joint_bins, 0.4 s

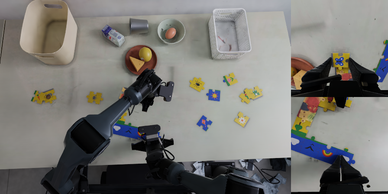R joints 76 107 -46 -40 32 103, 156 -20 16, 39 6 -92, 11 -99 -2, 0. L joints -43 134 -103 -2 65 61, 334 -12 32, 0 0 -100, -97 23 -1, 52. Camera 156 7 834, 21 -1 -98, -1 -100 0

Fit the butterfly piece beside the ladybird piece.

128 128 128 128 128 128 0 127 128 131 128 126 128 128
